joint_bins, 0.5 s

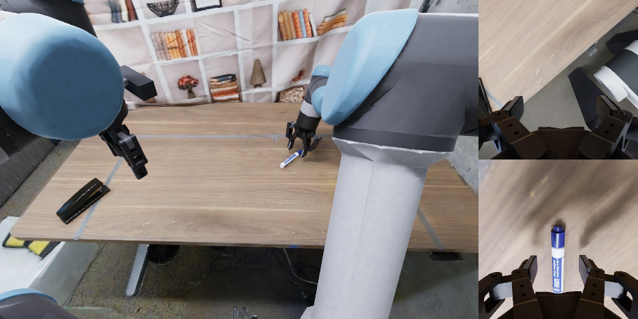R joints -189 -55 89 -114 -82 37, 644 -183 40, -15 16 -97, -73 -68 0, 49. L joints -205 -117 116 -88 -90 17, 325 244 310, -1 0 -100, -66 -75 1, 85. Camera 28 17 633, 69 2 -73, 2 -100 -1

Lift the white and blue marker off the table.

129 131 132 121 128 129 12 128 128 128 128 128 128 255
